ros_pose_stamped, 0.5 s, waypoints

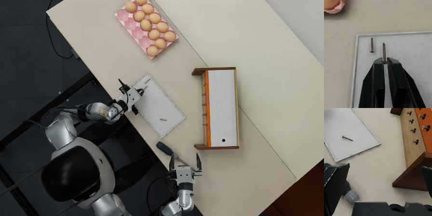R 282 -163 113, 50 71 -49, 85 -50 16, 82. L 283 134 42, 82 12 -56, 10 -99 -7, 5. Camera 288 -3 1221, 2 3 -100, 83 -56 0
right_pose: {position: {x: 0.2817, y: -0.1633, z: 0.1126}, orientation: {x: -0.729, y: -0.464, z: -0.466, w: 0.190}}
right_gripper: {position: 0.0818}
left_pose: {position: {x: 0.2827, y: 0.1337, z: 0.0416}, orientation: {x: -0.884, y: -0.029, z: -0.464, w: 0.054}}
left_gripper: {position: 0.0054}

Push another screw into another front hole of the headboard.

right_pose: {position: {x: 0.2816, y: -0.1632, z: 0.1126}, orientation: {x: -0.729, y: -0.464, z: -0.466, w: 0.190}}
left_pose: {position: {x: 0.4109, y: 0.0614, z: 0.0585}, orientation: {x: -0.815, y: 0.267, z: -0.506, w: 0.090}}
left_gripper: {position: 0.0000}
